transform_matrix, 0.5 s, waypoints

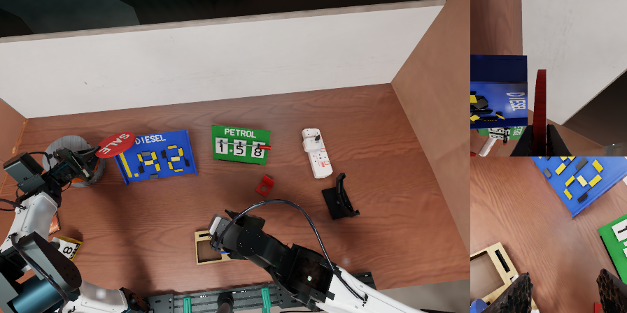R 187 -29 235, 62 55 -56, 78 -47 40, 45. L 454 345 204, 77 -58 -28, 43 14 89, 7. Camera 49 -50 878, 45 -3 -89, -10 -99 -2
right matrix: 0.047 0.784 0.619 0.187 0.689 -0.475 0.548 -0.029 0.723 0.401 -0.562 0.235; gripper: 0.045
left matrix: 0.473 0.434 0.767 0.454 0.806 0.138 -0.576 0.345 -0.355 0.890 -0.284 0.204; gripper: 0.007

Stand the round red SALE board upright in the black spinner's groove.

right matrix: 0.078 0.768 0.635 0.195 0.687 -0.503 0.524 -0.029 0.722 0.396 -0.567 0.226; gripper: 0.046
left matrix: 0.560 0.505 0.657 0.434 0.744 0.043 -0.667 0.271 -0.365 0.862 -0.351 0.232; gripper: 0.000
